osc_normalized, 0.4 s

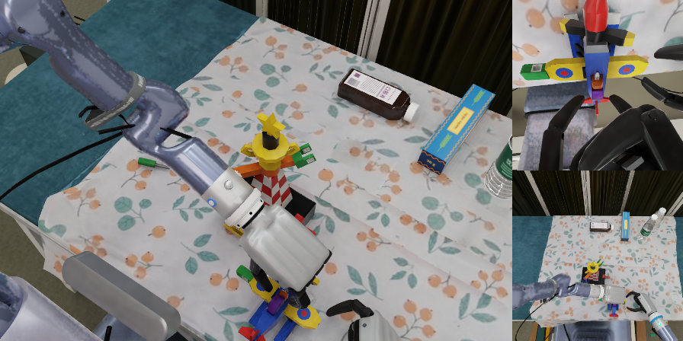R 274 -190 53, -2 95 -32, 100 2 -1, 46, tips -37 61 130, -37 127 137, -33 84 80, -50 84 71, -68 90 65. L 273 -115 86, -54 -7 -84, -3 -100 10, 28, tips 46 65 129, 50 116 135, 39 83 79, 54 84 68, 70 91 59. Camera 9 -247 822, 48 32 -82, 55 -83 0

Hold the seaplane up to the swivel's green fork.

[0.052, 0.115, 0.136, -0.460, -0.188, 0.516, 0.08, 0.000, 0.000, 0.000, 0.000, 0.000, 0.000, 0.000, 0.000, 0.000, 0.000, 0.000, 0.000, 0.000, 0.000, 0.000, 0.054, 0.161, 0.427, 0.007, 0.016, 0.106, 0.28, 0.000, 0.000, 0.000, 0.000, 0.000, 0.000, 0.000, 0.000, 0.000, 0.000, 0.000, 0.000, 0.000, 0.000, 0.000]
